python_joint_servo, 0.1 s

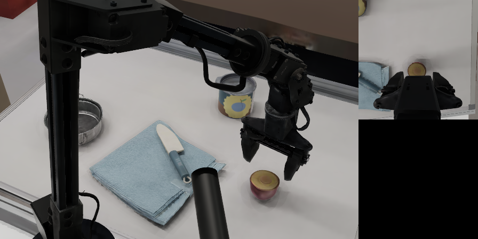R joints -30 9 24 3 55 -23, 258 -151 69, 2 -1 -100, -18 -98 0, 55. Camera -202 -229 537, 68 32 -66, 43 -90 0
arm.servo_j([-0.530, 0.166, 0.420, 0.046, 0.960, -0.404])
arm.gripper.move(0.055)

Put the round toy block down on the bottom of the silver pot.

arm.servo_j([-0.523, 0.186, 0.438, 0.055, 0.931, -0.446])
arm.gripper.move(0.056)
